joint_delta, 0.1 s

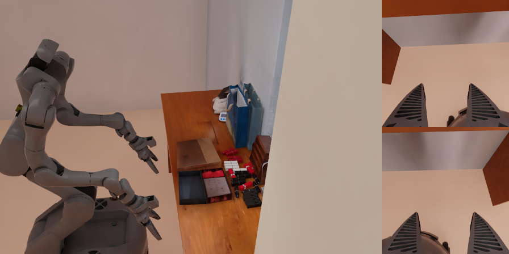R joints -68 -1 0 -101 0 -55 1, 425 -227 -143, 48 1 -88, 1 -100 0, 119. L joints 68 1 -1 -102 0 56 0, 424 252 -138, 48 3 -88, 1 -100 -3, 101. Base. Camera 462 -1487 1328, 8 82 -56, 100 -10 0

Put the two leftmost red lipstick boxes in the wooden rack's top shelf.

R491500500477500495500499 L519500500459500506500460
